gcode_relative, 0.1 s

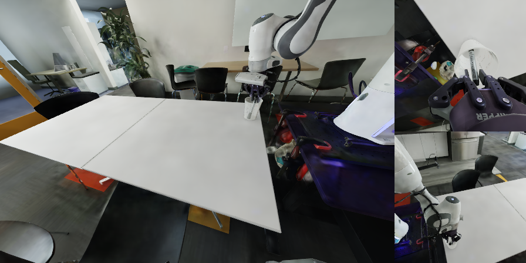R 338 -199 110, -14 -18 -97, 83 -55 -2, 30. Camera 457 499 404, 27 -74 -61, -96 -28 -8

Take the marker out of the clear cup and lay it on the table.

G91 G1 X-0.3 Y-0.3 Z-3.2 A0.0 B0.0 C0.0 S29.5
